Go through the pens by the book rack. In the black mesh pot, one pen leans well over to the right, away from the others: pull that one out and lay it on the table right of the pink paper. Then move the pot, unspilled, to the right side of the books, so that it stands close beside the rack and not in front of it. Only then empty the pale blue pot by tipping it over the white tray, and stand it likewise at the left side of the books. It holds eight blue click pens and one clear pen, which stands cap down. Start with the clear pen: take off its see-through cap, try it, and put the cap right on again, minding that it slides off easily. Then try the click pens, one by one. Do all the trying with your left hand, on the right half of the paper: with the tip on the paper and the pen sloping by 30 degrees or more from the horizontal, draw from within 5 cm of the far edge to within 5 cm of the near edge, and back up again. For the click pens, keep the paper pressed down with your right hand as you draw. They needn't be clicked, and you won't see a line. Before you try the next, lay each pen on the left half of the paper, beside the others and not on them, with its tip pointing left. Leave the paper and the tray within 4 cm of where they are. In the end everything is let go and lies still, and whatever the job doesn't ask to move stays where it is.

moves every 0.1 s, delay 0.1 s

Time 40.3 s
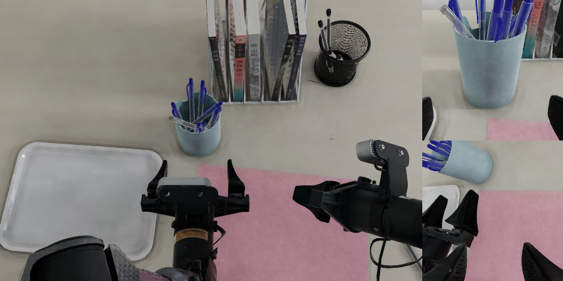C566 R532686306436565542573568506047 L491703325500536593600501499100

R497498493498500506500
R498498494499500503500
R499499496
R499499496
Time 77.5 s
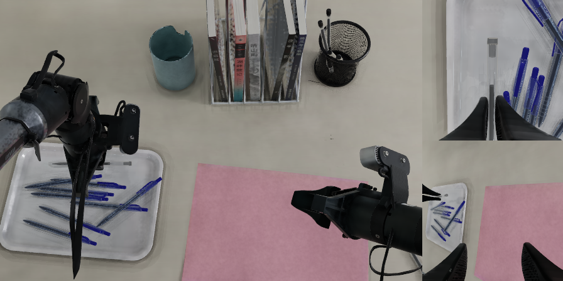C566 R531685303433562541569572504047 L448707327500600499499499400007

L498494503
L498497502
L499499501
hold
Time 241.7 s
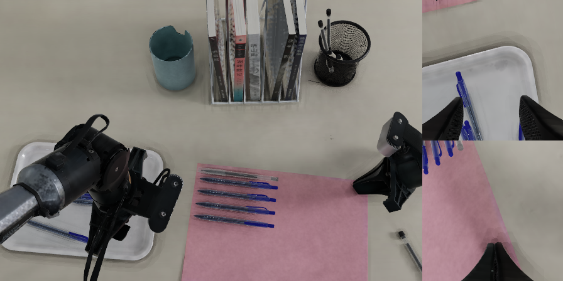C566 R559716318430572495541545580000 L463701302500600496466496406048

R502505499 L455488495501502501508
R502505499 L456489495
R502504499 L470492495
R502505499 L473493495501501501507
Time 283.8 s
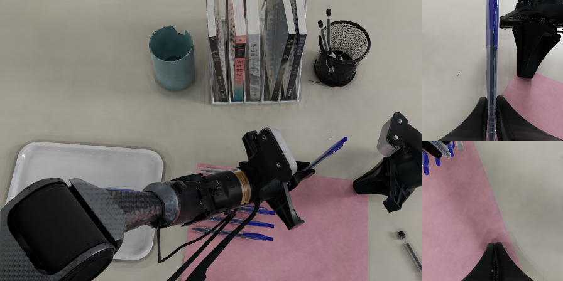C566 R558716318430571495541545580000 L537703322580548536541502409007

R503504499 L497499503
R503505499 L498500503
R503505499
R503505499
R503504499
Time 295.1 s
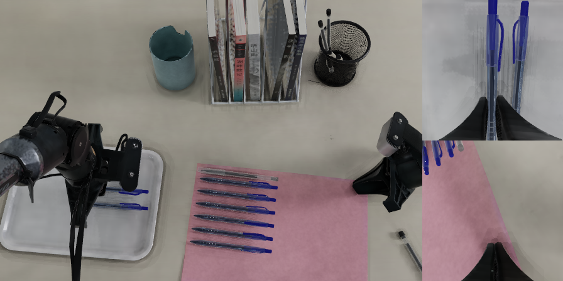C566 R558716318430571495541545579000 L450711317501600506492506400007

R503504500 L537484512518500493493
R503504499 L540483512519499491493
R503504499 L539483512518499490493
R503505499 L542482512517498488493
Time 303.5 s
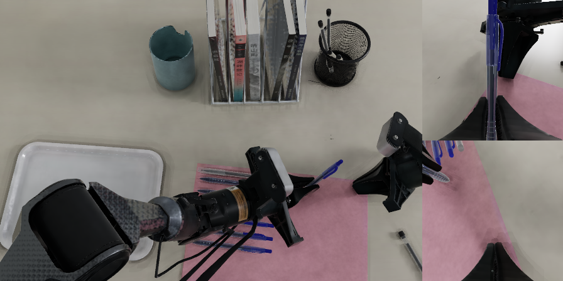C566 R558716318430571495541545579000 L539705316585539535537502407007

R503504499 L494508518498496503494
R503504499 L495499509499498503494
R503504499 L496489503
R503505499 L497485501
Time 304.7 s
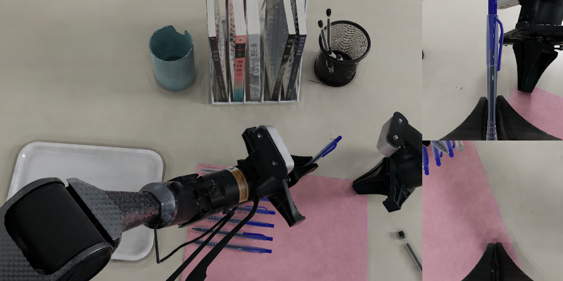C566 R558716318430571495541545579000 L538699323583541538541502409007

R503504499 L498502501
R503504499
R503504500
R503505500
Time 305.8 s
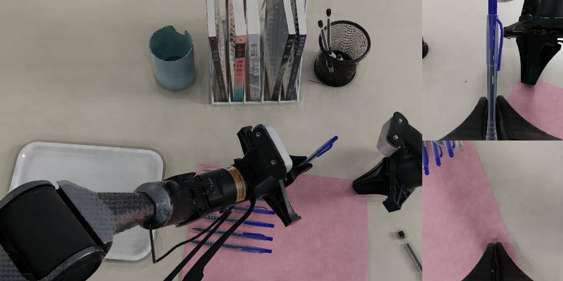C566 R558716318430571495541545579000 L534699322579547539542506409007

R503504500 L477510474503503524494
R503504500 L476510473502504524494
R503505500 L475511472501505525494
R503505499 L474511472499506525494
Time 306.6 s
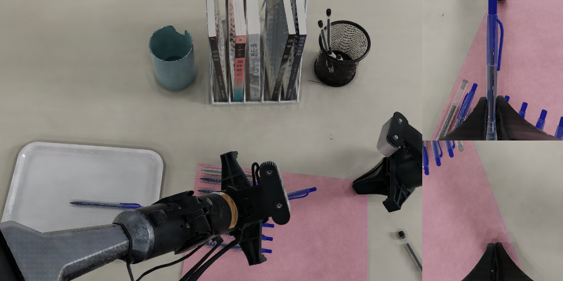C566 R558716318430571495541545579000 L518703307549580534522526406007

R503504499 L476507471493510522494
R503504500 L477506471491510521494
R503505499 L477506471490511520494
R503504499 L477507471488511520494
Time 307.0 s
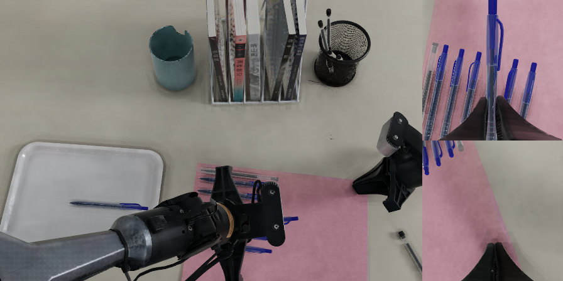C566 R558716318430571495541545579000 L509705299531592523506523403007

R503504500 L477507470487511520494
R503504499 L479509472486511518494
R503504499 L480513474486510517494
R503505500 L485521480489507512494
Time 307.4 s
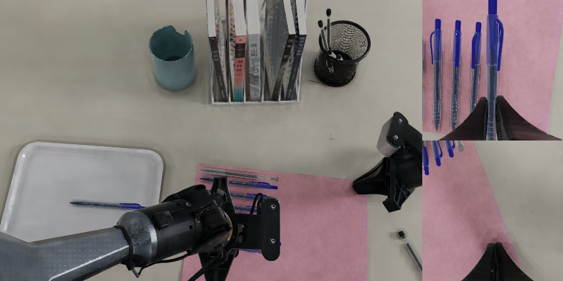C566 R558716318430571495541545579000 L503705293515598511494512401007

R503505499 L491527486492505508494
R503504499 L496527491495503504494
R503504499 L497526493497502502494
R503504499 L499521495
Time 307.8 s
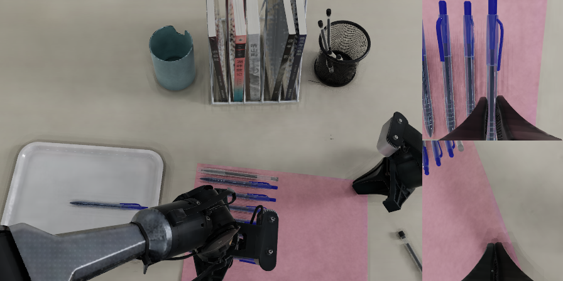C566 R558716318430571495541545579000 L499712289505600502487502401007

R503504499 L499516496
R503504499 L499511496
R503504499 L499509495
R503505500 L499508495498500501514
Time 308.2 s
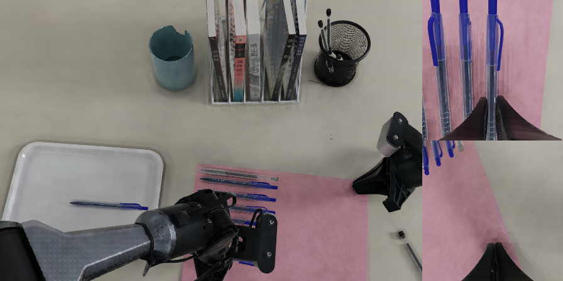C566 R558716318430571495541545579000 L499715289506600502487503401007

R503504499 L499507495498500501510
R503504499 L498507495498500501506
R503504499 L499507495
R503504499 L499506496
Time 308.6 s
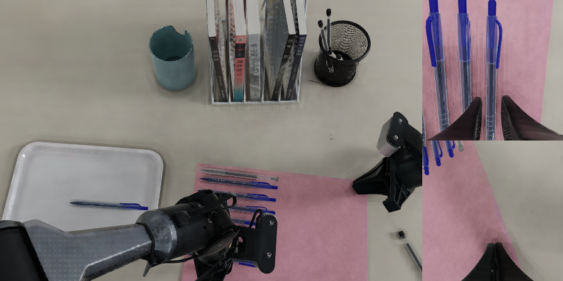C566 R558716318430571495541545579000 L499715288505600501487502401017

R503504499 L499503497
R503504500 L499495499
R503504499 L498489500
R503504499 L487480505500502502505
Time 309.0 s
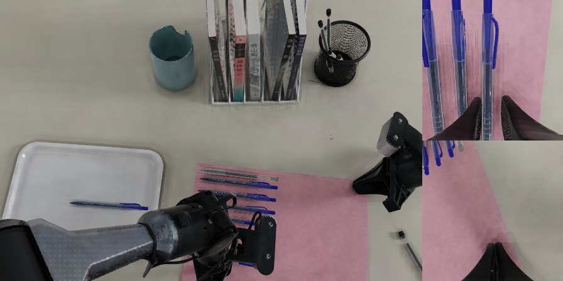C566 R558716318430571495541545579000 L499716288505600500487501401017

R503505500 L477472510500502502505
R503504499 L467472515500502503513
R503504499 L461477519500501503511
R503504499 L458481519500501504505
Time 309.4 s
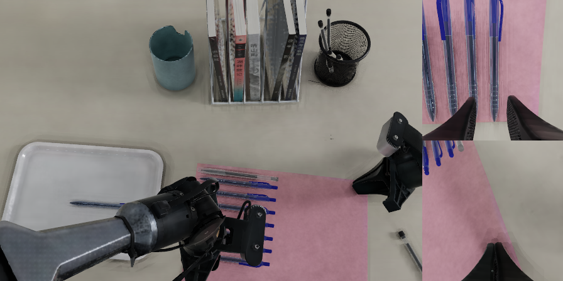C566 R558716318430571495541545579000 L493709291505600500485501401029

R503504499 L470487513500501503500
R503504499 L470487512500501503511
R503505499 L466486514500501503511
R503504500 L459484518500500503505
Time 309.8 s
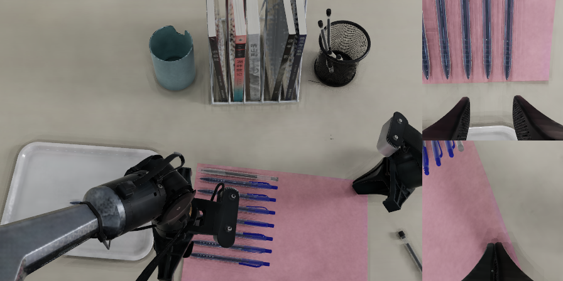C566 R558716318430571495541545579000 L485705295503600500485500401037

R503504499 L469487513
R503504499 L468487512500500503511
R503504499 L465486514500500503511
R503505499 L459484516500500503505
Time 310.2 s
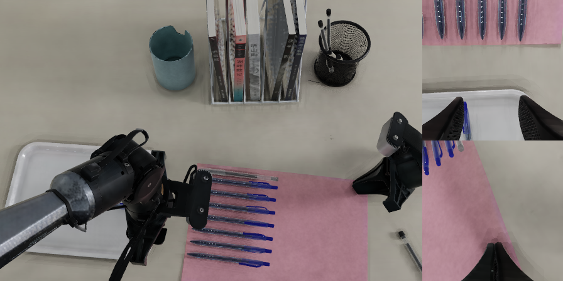C566 R558716318430571495541545579000 L474701301502600500486500401050

R503505499 L469487511
R503504499 L472488510500500502510
R503504499 L473488510500499502510
R503504499 L473487511501499502505
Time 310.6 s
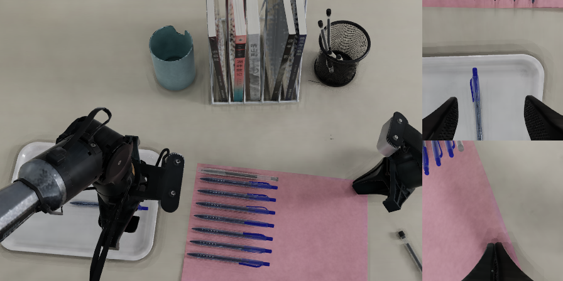C566 R558716318430571495541545579000 L464698306501600500487500401059

R503504499 L477488510
R503504499 L481488509
R503504500 L484489507
R503504500 L486490506501499501500
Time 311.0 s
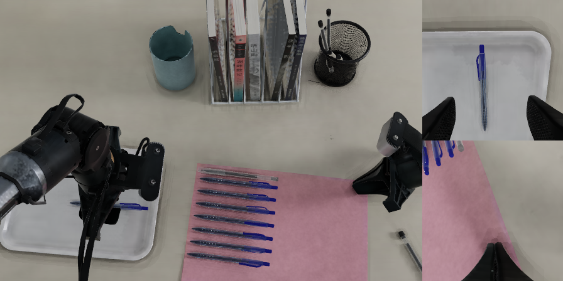C566 R558716318430571495541545579000 L459696308501600500489500401062

R503504499 L488491505
R503505500 L488491505
R503505500 L488491505
R503504499 L488491505
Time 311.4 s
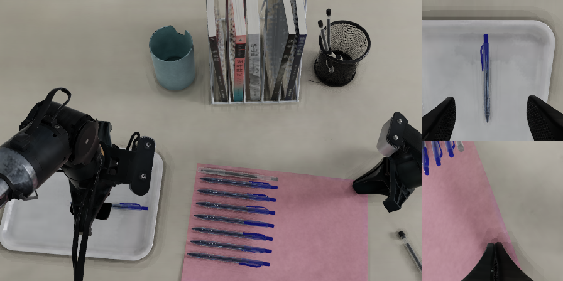C566 R558716318430571495541545579000 L456695310501600500490500401062

R503504499 L490492504
R503504499 L493493503
R503504499 L494493502
R503504499 L495494502
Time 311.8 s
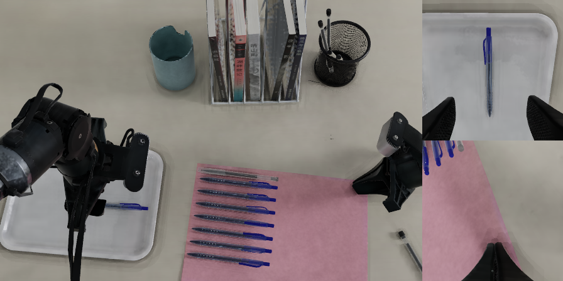C566 R558716318430571495541545579000 L454694311501600500490500401062

R503504499 L495494501
R503505499 L496494501
R503504500 L497495501
R503504499 L497497501
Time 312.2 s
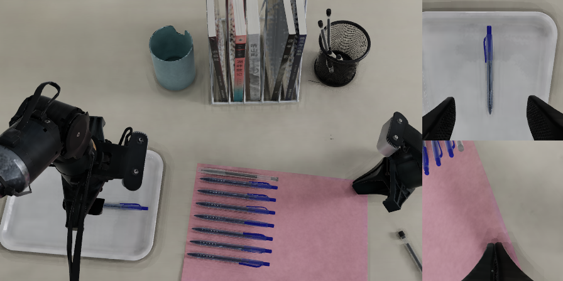C566 R558716318430571495541545579000 L453693311501600501490501401062

R503504499 L498499500
R503504499
R503504499
R503504500
R503504500
R503504499
R503505500 L499507501500500501494
R503505500 L498514501500500500494
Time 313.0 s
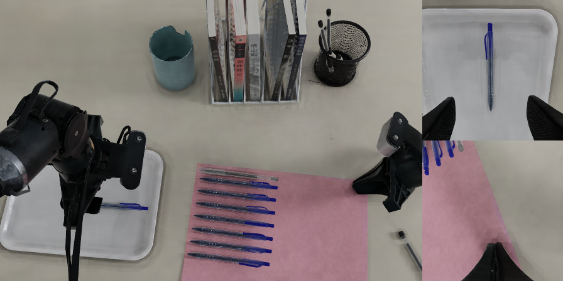C566 R558716318430571495541545579000 L453693311500600501490501401060

R503504499 L495528501500499500473
R503504499 L493540502500499500475
R503504499 L494535502500500500488
R503504499 L495536503500500499486
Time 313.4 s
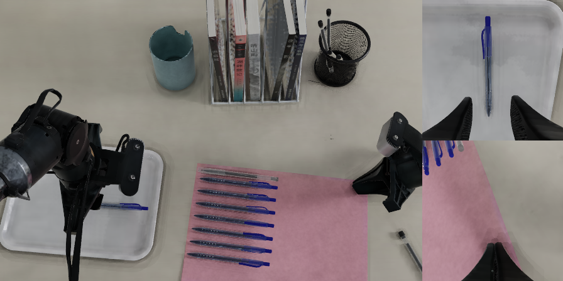C566 R558716318430571495541545579000 L451700311499600500490500400033

R503504499 L496540503501500499487
R503504500 L497533502501500499494
R503504499 L500528501
R503504500 L501525501
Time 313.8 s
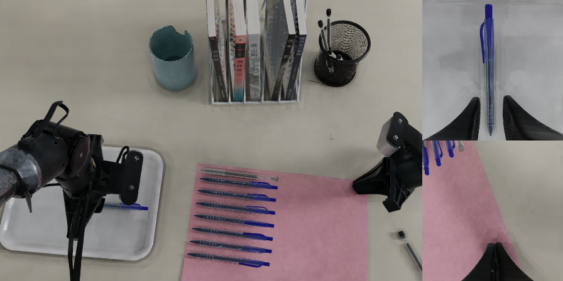C566 R558716318430571495541545579000 L449711311499600501489501401020

R503505500 L501522500
R503504499 L502517500
R503504499 L502511500
R503504499 L502507499
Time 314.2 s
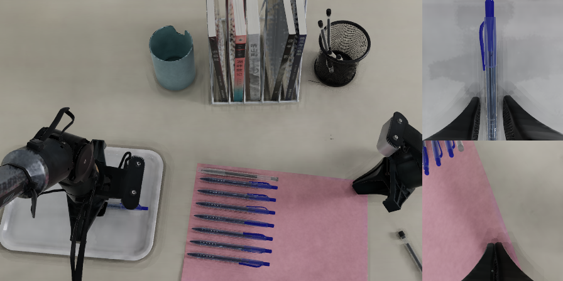C566 R558716318430571495541545579000 L449716312499600501489501401020

R503504499 L502505498
R503504499 L501505498
R503505499 L501505498
R503504500 L502505498
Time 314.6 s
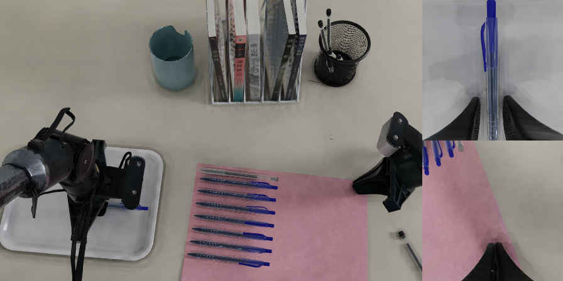C566 R558716318430571495541545579000 L449716312499600501489501401020

R503504499 L501504499499499500480
R503504499 L501503499499499500480
R503504499 L501503500500499500494
R503504499 L500503500500500500494
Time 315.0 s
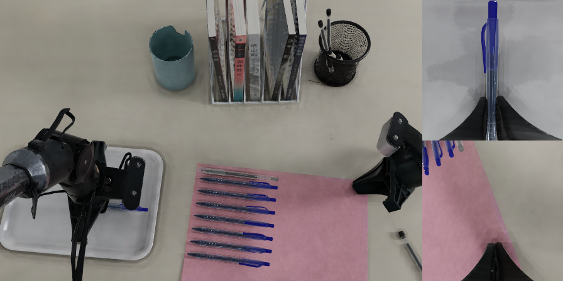C566 R558716318430571495541545579000 L449716311500600501489501401007

R503504499 L500503500500500500494
R503504499 L500496500
R503504500 L499490500
R503504500 L506481501503500500494
R503504499 L513473502506501499494
R503505499 L526472505511501496494
R503504500 L536477507516501494494
R503504499 L531483507514501495494
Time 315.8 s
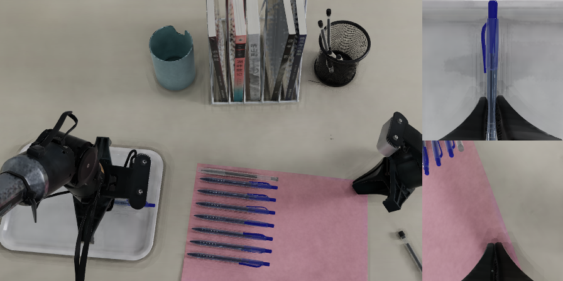C566 R558716318430571495541545579000 L454711312503600508490508401007

R503504499 L533486508515499493494
R503504499 L537486508515499491494
R503504499 L535486507514499491494
R503504500 L538486508513498488494
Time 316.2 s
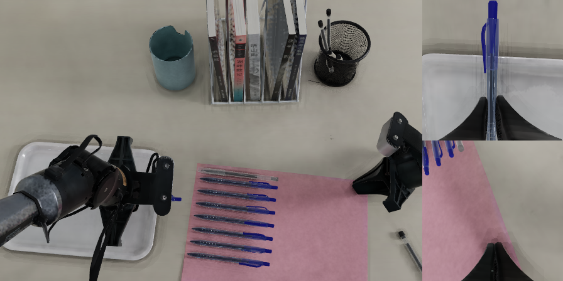C566 R558716318430571495541545579000 L464709313509598520492521403007

R503504499 L540486508513498486494
R503504499 L537486507511498487494
R503505500 L534486506509498488494
R503504500 L529488505507498489494
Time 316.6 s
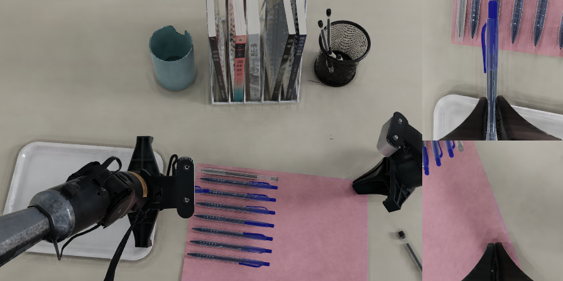C566 R558716318430571495541545579000 L477707315522592534499535406007

R503504499 L525490504506499490494
R503504499 L521492504505499492494
R503504500 L518492503504499493494
R503504499 L514493502503500495494
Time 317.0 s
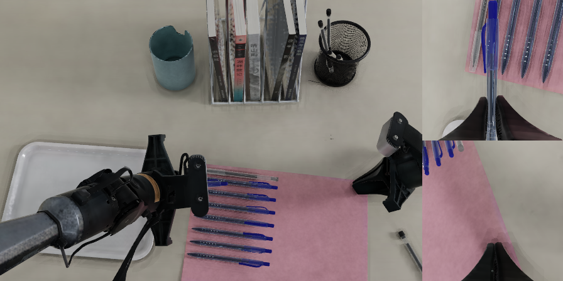C566 R558716318430571495541545579000 L484705317529587539505539408007

R503504500 L512493502503500496494
R503504500 L512493501503501496494
R503504499 L512492502503501495494
R503505499 L512492502503501495494
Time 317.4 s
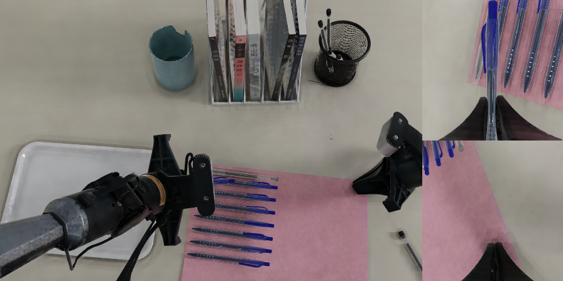C566 R558716318430571495541545579000 L488705317533585541509541409007

R503505500 L511493501502500496494
R503504499 L508494500
R503504499 L506494500
R503504499 L505494501
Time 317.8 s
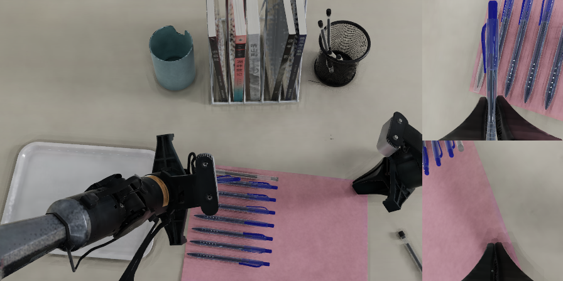C566 R558716318430571495541545579000 L490705317536583542511541409007

R503504499 L505494501
R503504499 L504494501
R503504499 L505493501
R503504500 L504493501
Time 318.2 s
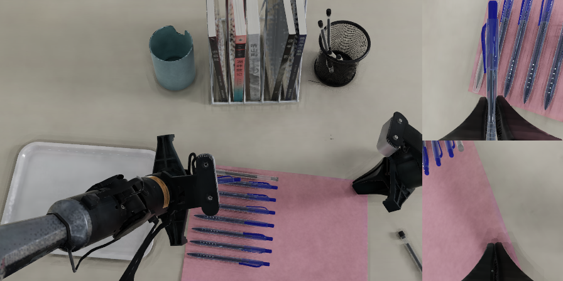C566 R558716318430571495541545579000 L490705317536583542511541409007

R503504499 L503494502
R503504499 L502494502
R503504500 L501495501
R503505499 L501497501
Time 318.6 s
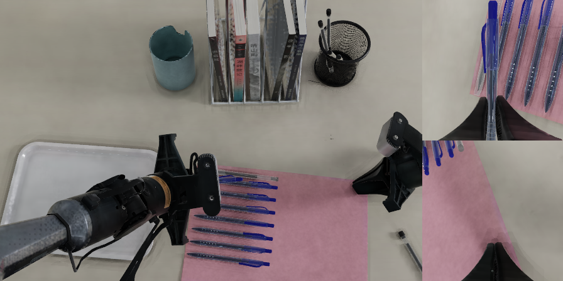C566 R558716318430571495541545579000 L491704317537583543510542410007

R503504500
R503504499
R503504499
R503504499
R503504499 L506500500500499497494
R503504500 L512500501500499495494
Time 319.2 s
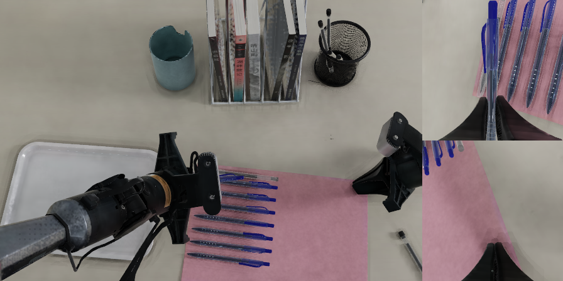C566 R558716318430571495541545579000 L491703318537582543511542410007

R503504500 L526498503500498488494
R503504500 L538498505500497483494
R503504500 L532500504500497485494
R503505500 L534499504499496483494
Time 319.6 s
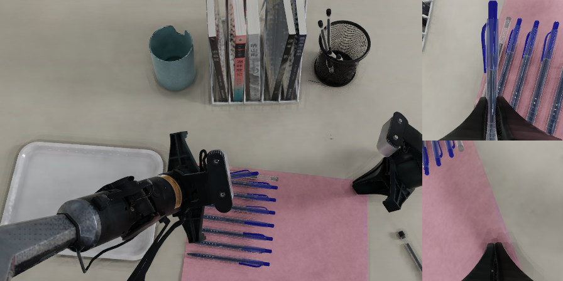C566 R558716318430571495541545579000 L499702318546577544517541410007

R503504500 L537499505498496481494
R503504499 L531499505497496484494
R503504499 L534498505496497483494
R503504499 L538498505496498481494
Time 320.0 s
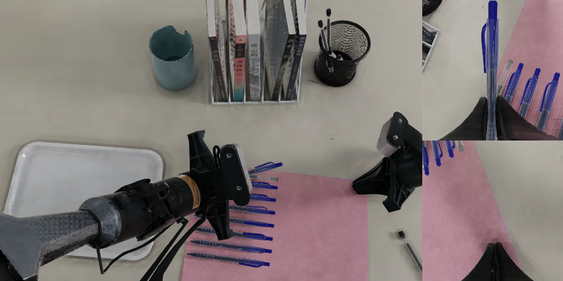C566 R558716318430571495541545579000 L510702320557569545529535411007

R503504499 L529499503497498485494
R503504499 L531498503496499483494
R503504499 L536498504494499481494
R503504500 L542498505492499477494
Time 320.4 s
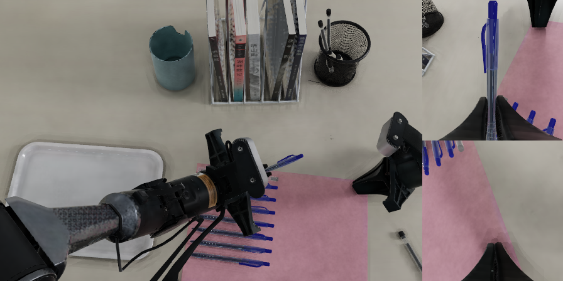C566 R558716318430571495541545579000 L520701321568559544536525410007

R503504499 L544497503491500476494
R503504499 L537501502492500479494
R503504500 L530505502493501482494
R503504500 L518511502496500489494
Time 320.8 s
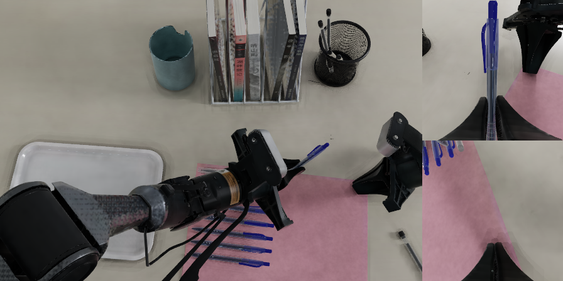C566 R558716318430571495541545579000 L534701322580546540541507409007

R503504500 L509516501497500494494
R503504499 L504515500499500497494
R503505499 L501512501
R503505499 L501506499
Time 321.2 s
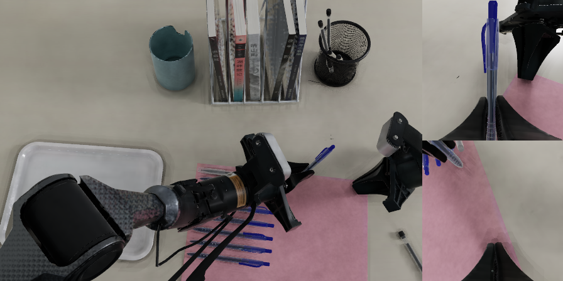C566 R558716318430571495541545579000 L537705322583541538541501409007

R503504499 L500505496500500499494
R503504499 L501506482500503500494
R503504499 L501507468500506501494
R503504499 L501507458500508501494
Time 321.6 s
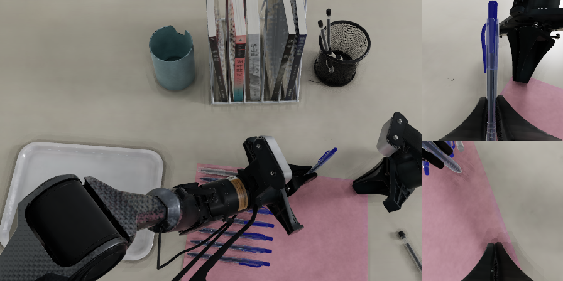C566 R558716318430571495541545579000 L538705320585539536539501408007

R503504499 L499507453500509501494
R503504499 L498507460499507501494
R503504500 L496508461499507502494
R503504500 L494508459500507502494
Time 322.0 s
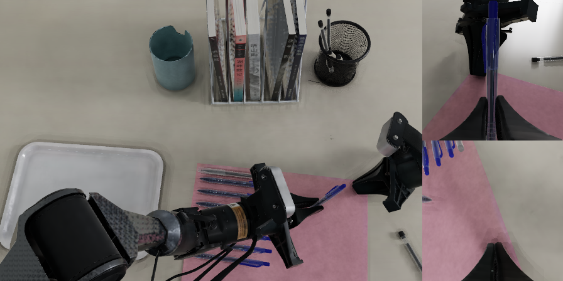C566 R558716318430571495541545579000 L540705306588539527529501404007

R503504499 L494508462500507502494
R503504500 L492508461500507502494
R503504500 L491508459500508502494
R503504499 L490507463499507502494
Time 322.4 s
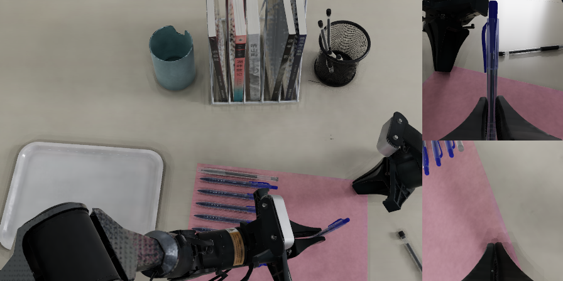C566 R558716318430571495541545579000 L539705295590539521522501402007

R503504500 L489508462500507502494
R503505500 L488508461500507502494
R503504499 L491509478500504502494
R503504499 L494510498500500503494
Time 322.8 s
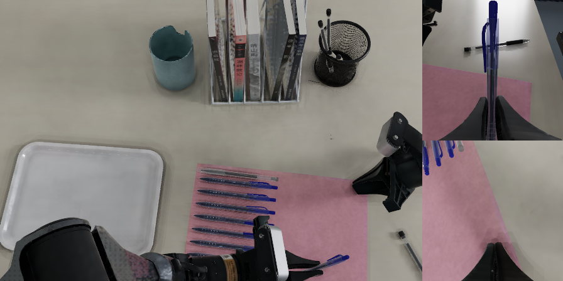C566 R558716318430571495541545579000 L537705281592538512512501401007

R503504499 L497509521500495503494
R503504499 L500509536500492503494
R503504499 L500509536499492503494
R503504499 L499510539499491503494
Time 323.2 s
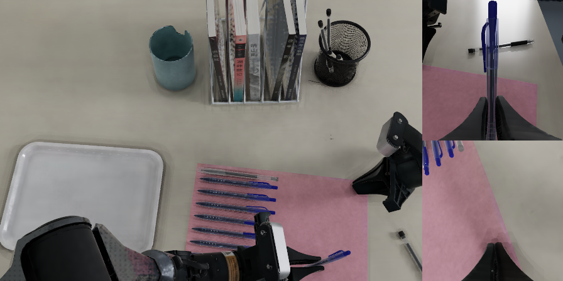C566 R558716318430571495541545579000 L538705285591538515515502401007

R503504499 L499510541499491503494
R503504499 L498510539499491503494
R503504499 L496510541499491503494
R503504499 L495510543499491503494
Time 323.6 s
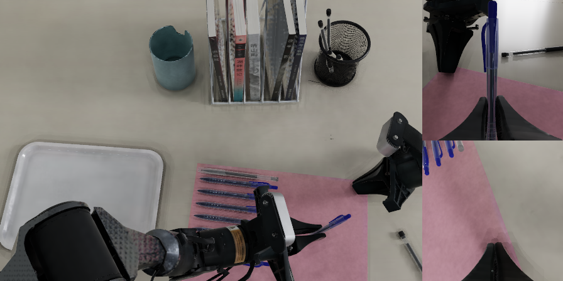C566 R558716318430571495541545579000 L540705297590538523524502403007

R503504499 L494510540499491503494
R503504500 L493510541499491503494
R503504500 L492510542498491502493
R503504499 L491510539498492502494
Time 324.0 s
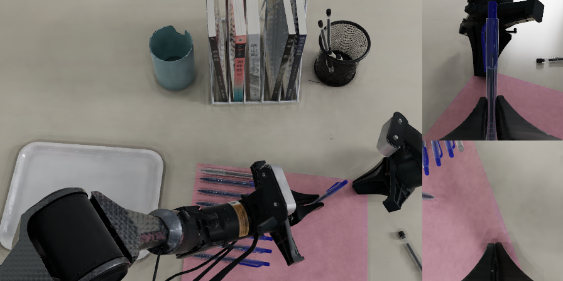C566 R558716318430571495541545579000 L540705308587538530531502405007

R503504499 L491509534498493503494
R503504499 L491507529499494503494
R503504499 L492508521499495503494
R503504499 L493497513499497502494
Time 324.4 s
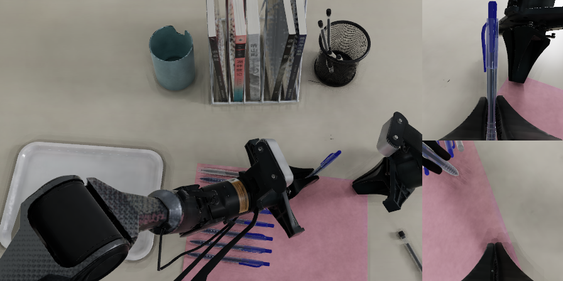C566 R558716318430571495541545579000 L539705321584539537539501408007

R503504499 L495487507
R503504499 L496483505
R503504499 L497481504
R503504500 L496488505
